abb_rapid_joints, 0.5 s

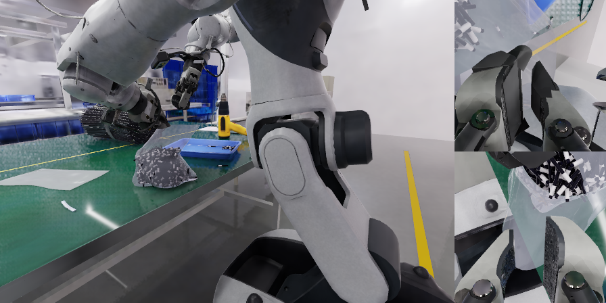R joints 6 -94 -19 -102 20 35 36, 204 202 225, 0 47 -88, 90 -38 -21, 18. L joints 125 -44 -106 -108 -20 -11 -64, 222 258 182, 24 -83 -50, 13 -49 86, 0. Camera -302 691 273, 55 -79 -26, -82 -57 0
T_ROB_R: MoveAbsJ [5.5,-94.5,-19.1,-102.4,20.2,35.0,35.7], vmax, fine, tool0;
T_ROB_R: g_MoveTo 18.3;
T_ROB_L: MoveAbsJ [125.3,-43.8,-106.0,-107.9,-20.1,-11.0,-64.4], vmax, fine, tool0;
T_ROB_L: g_MoveTo 0.0;

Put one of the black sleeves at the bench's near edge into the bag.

T_ROB_R: MoveAbsJ [6.8,-89.6,-20.0,-108.2,20.8,38.0,35.6], vmax, fine, tool0;
T_ROB_R: g_MoveTo 18.9;
